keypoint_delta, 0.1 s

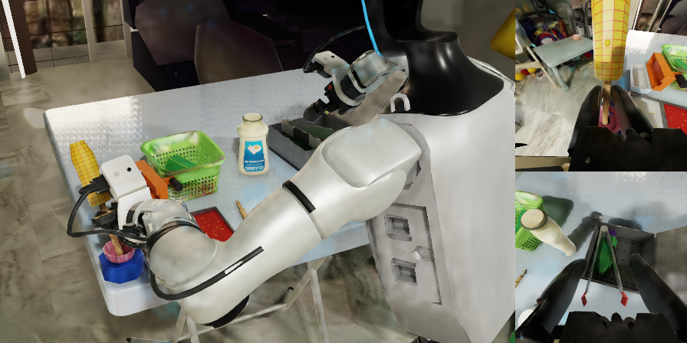R 121 462 1058, -46 73 51, 74 0 67, 69. L -222 482 732, -64 39 67, 72 0 69, 9. Camera 571, 0 48 87, 100 0 0

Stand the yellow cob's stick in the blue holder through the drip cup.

R500500500497500497504500503 L500502502494502493507502506
